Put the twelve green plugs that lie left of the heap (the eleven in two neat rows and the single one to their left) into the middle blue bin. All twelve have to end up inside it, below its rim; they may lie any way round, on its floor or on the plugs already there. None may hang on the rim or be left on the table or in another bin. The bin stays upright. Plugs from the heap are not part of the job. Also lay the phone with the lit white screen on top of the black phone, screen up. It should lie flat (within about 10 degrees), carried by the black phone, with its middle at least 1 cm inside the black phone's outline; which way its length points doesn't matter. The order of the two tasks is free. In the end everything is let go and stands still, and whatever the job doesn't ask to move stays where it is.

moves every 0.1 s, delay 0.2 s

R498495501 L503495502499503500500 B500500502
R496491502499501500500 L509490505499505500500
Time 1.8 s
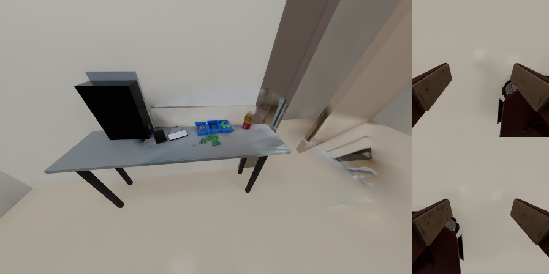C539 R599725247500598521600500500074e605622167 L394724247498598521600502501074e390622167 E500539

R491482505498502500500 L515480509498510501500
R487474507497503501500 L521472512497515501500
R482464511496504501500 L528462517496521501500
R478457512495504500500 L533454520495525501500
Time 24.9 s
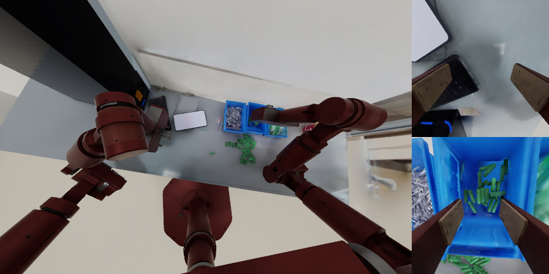C579 R567622297497597525599506489044e574612239 L462625277500600500473500404074e415596247 E492580

R467496463496468493500
R463500459496463493500e484501489
R469505466496460493500e486502487
R475509473495460494500
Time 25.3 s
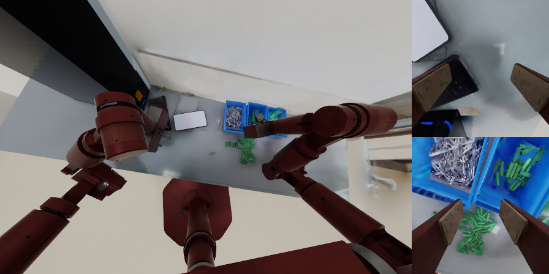C579 R555618283497598518595497531044e572610242 L462625277500600500473500404074e415596247 E492580

R483513481494458495500
R490516489494457496500
R494517492494459496500
R495516493495463497500e507503499
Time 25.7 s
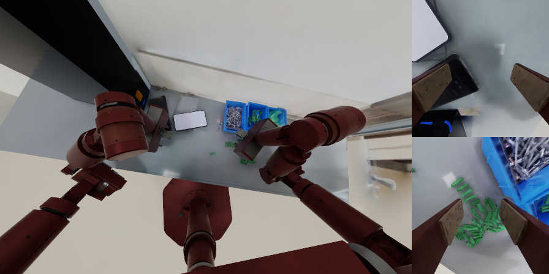C579 R545622272497600509564495577044e570611239 L462625277500600500473500404074e415596247 E492580

R496511495497474498500e501502496
R498507497498485498500
R499503499498493499500
hold
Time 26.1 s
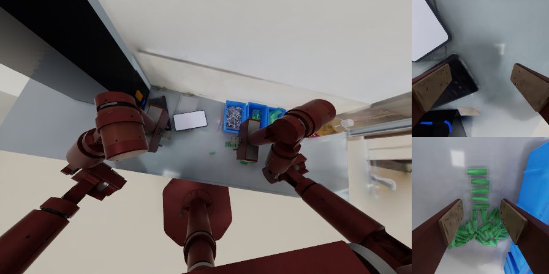C579 R543628269499600500512500599044e574612240 L462625277500600500473500404074e415596247 E492580

hold
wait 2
R500502500500500500494
R500503501500500500494
R500505501
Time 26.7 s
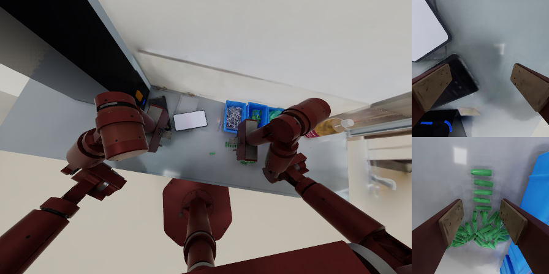C579 R543629269500600499508501600044e574612240 L462625277500600500473500404074e415596247 E492580

R500507501
R500507500e494503487
R500507500e492503485
R499505499
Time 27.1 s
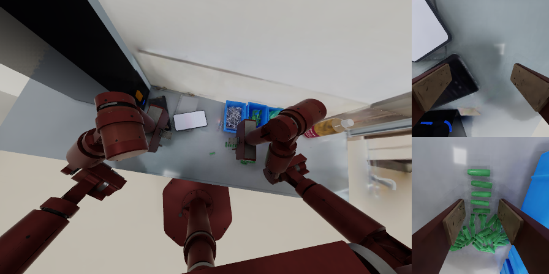C579 R543631270500600499508501600039e575613239 L462625277500600500473500404074e415596247 E492580

R500503500
hold
hold
hold
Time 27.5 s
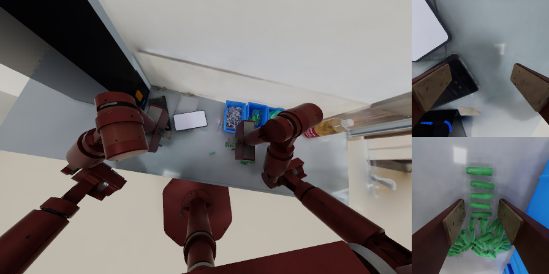C579 R543633270500600499507501600039e574614235 L462625277500600500473500404074e415596247 E492580

hold
R500500500500499500495
R500500500500500500495
R500500500500500500491
R500500500500500500495
R500500500500500500491
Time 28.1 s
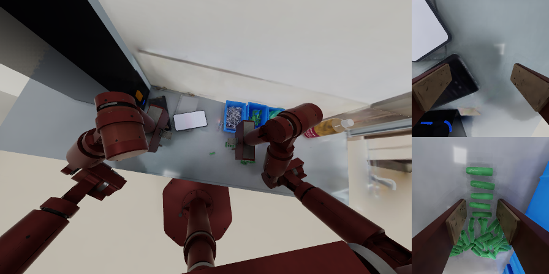C579 R543633270500600499507501600033e574614235 L462625277500600500473500404074e415596247 E492580

R500500500500500500495
R500500500500500500491
R500500500500500500495
R500500500500500500491
